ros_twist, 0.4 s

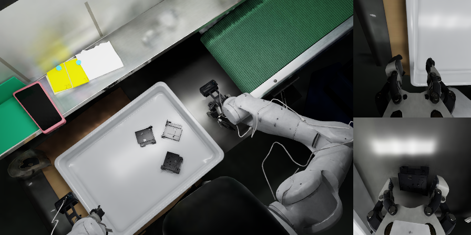R 385 -343 10, 34 0 -94, 1 -100 0, 101. L 315 296 115, 26 1 -97, 6 -100 0, 58. Camera 204 3 1305, 19 -13 -97, -58 -81 0

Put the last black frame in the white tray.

right_twist: {linear: {x: 0.002, y: -0.004, z: 0.059}, angular: {x: 0.00, y: -0.01, z: 0.07}}
right_gripper: {position: 0.038}
left_twist: {linear: {x: 0.000, y: 0.000, z: 0.000}, angular: {x: 0.00, y: 0.00, z: 0.00}}
left_gripper: {position: 0.060}
